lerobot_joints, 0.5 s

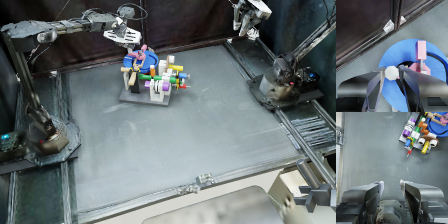R joints -8 -34 9 3 93 -6, 16 -238 353, 0 37 -93, 100 0 0, 28. L joints 35 6 13 18 39 -31, 312 97 159, 46 -33 -82, -58 -82 0, 18. Camera -712 228 864, 64 -19 -74, -29 -96 0
{"right_j1.pos": -7.7, "right_j2.pos": -34.2, "right_j3.pos": 8.6, "right_j4.pos": 3.1, "right_j5.pos": 93.2, "right_j6.pos": -6.1, "right_grip.pos": 47, "left_j1.pos": 35.4, "left_j2.pos": 6.1, "left_j3.pos": 12.8, "left_j4.pos": 18.4, "left_j5.pos": 39.0, "left_j6.pos": -31.1, "left_grip.pos": 30}

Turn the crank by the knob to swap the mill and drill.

{"right_j1.pos": -7.7, "right_j2.pos": -34.2, "right_j3.pos": 8.6, "right_j4.pos": 3.1, "right_j5.pos": 93.2, "right_j6.pos": -6.1, "right_grip.pos": 47, "left_j1.pos": 35.7, "left_j2.pos": 7.9, "left_j3.pos": 10.2, "left_j4.pos": 17.6, "left_j5.pos": 39.5, "left_j6.pos": -30.0, "left_grip.pos": 0}
